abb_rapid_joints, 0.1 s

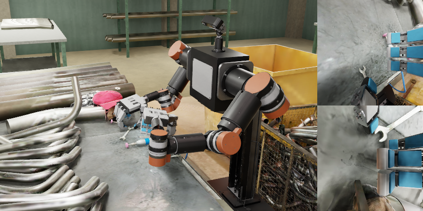R joints 127 -94 16 86 -41 -63 -120, 457 -137 12, 2 -18 -98, -96 26 -7, 0, tips -100 -64 137, -97 -108 134, -47 -81 78, -24 -97 74. L joints -138 -74 -78 48 -109 -108 -82, 421 243 109, 14 -10 -98, 24 -96 13, 41, tips -101 64 136, -101 119 137, -73 132 134, -45 145 128. Camera 944 1679 823, -32 -88 -34, -94 34 0
T_ROB_R: MoveAbsJ [127.0,-94.4,16.2,86.1,-41.2,-63.0,-120.1], vmax, fine, tool0;
T_ROB_R: g_MoveTo 0.0;
T_ROB_R: Set_thumb [-100.0,-63.7,137.2];
T_ROB_R: Set_index [-96.7,-107.7,133.5];
T_ROB_R: Set_middle [-47.3,-81.4,77.7];
T_ROB_R: Set_ring [-23.7,-97.2,73.9];
T_ROB_L: MoveAbsJ [-137.8,-74.0,-77.9,47.7,-108.5,-107.8,-82.3], vmax, fine, tool0;
T_ROB_L: g_MoveTo 40.8;
T_ROB_L: Set_thumb [-101.0,64.3,136.4];
T_ROB_L: Set_index [-101.2,118.7,136.7];
T_ROB_L: Set_middle [-73.1,131.8,134.0];
T_ROB_L: Set_ring [-45.2,144.6,128.5];

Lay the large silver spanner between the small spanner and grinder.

T_ROB_R: MoveAbsJ [127.2,-94.5,16.3,86.3,-41.0,-63.2,-120.5], vmax, fine, tool0;
T_ROB_R: Set_thumb [-100.1,-63.5,137.3];
T_ROB_R: Set_index [-96.9,-107.9,133.6];
T_ROB_L: g_MoveTo 44.2;
T_ROB_L: Set_index [-101.1,118.5,136.6];
T_ROB_L: Set_middle [-72.9,131.5,133.8];
T_ROB_L: Set_ring [-45.0,144.4,128.3];
